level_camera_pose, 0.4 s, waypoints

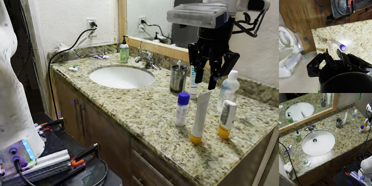R 177 187 466, 0 100 1, -51 -1 86, 42. Camera 377, 1 43 90, 100 -2 0
R544547366500600501449499586042

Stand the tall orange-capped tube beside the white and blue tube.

R545562366501600500443501582042
